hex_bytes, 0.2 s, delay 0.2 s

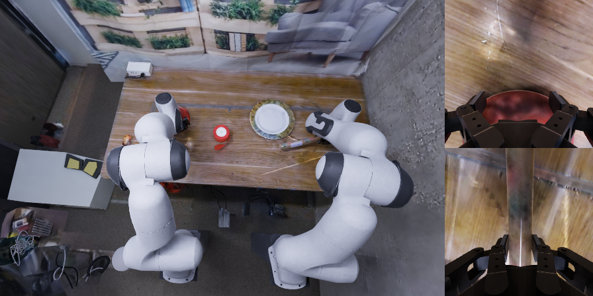R 508 1099 461, -1 100 0, 22 0 -98, 31. L -252 1137 525, 0 100 0, -92 0 -38, 85. Camera 1163, 0 94 35, 100 1 0

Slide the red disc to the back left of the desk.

73E8088057F480D817FFC82080183A7FD8057EB001
